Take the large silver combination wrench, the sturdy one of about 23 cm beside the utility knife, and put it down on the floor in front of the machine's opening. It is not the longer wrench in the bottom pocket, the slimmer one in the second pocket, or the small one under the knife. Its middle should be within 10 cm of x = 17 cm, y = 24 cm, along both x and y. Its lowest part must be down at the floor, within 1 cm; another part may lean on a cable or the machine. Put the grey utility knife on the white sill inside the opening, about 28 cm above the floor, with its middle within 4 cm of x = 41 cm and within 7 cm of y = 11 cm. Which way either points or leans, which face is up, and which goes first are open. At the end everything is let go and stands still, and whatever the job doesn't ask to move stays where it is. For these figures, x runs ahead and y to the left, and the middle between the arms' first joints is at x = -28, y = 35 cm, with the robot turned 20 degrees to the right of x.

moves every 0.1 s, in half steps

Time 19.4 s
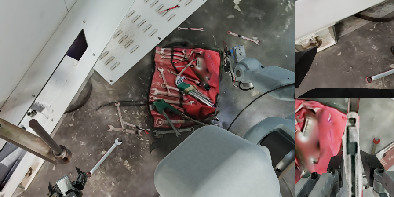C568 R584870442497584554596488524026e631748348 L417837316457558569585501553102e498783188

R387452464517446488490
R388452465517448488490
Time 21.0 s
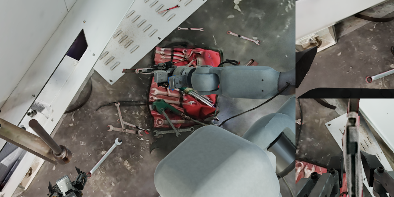C568 R495834417437563545490436576026e621745361 L417837316457558569585501553102e498783188

R367452464514460501490
R369452468516460502490
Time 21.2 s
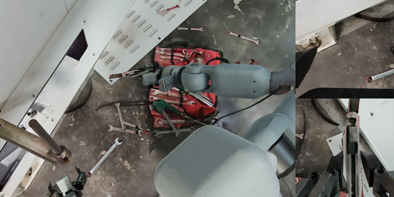C568 R482829413431561539479432570026e616749363 L417837316457558569585501553102e498783188

R369452468515460504490
R370456469514460501490
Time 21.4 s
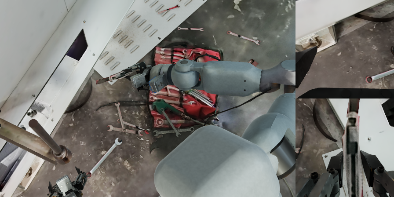C568 R469825409425559531470428563026e609753366 L417837316457558569585501553102e498783188

R369458471514460501490
R369456471514460501490
